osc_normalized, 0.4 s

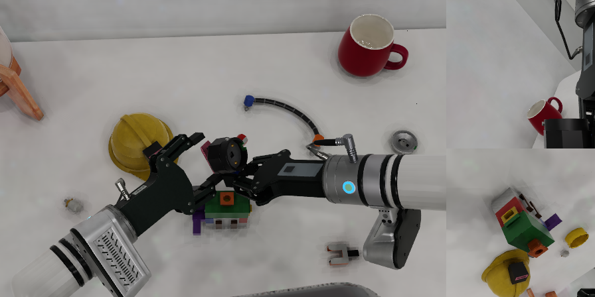R 342 -28 171, 36 75 -55, -70 61 37, 18. L 366 14 177, 61 -77 -19, -66 -35 -67, 57. Camera 98 21 775, 43 -5 -90, -12 -99 0

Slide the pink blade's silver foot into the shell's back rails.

[-0.003, 0.003, 0.004, 0.001, -0.001, 0.003, 0.85, -0.094, 0.125, 0.039, 0.004, -0.003, 0.000, -0.77]
